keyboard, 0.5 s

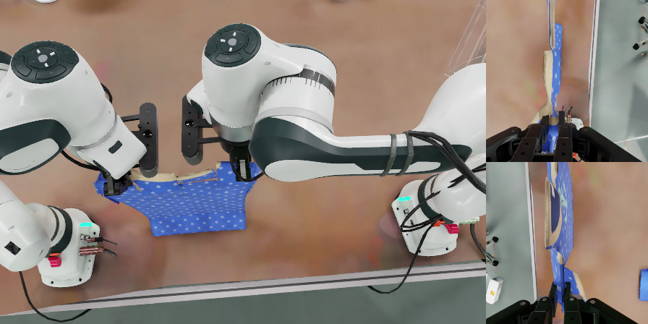R -7 769 208, 2 99 -15, -7 15 99, 12. L -234 750 177, 0 98 -18, 10 -18 -98, 11. Camera 1202, -1 96 27, 100 1 0

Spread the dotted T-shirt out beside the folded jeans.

R> a6 f23 w65 i1 x12 L> a6 f23 w65 i1 x11
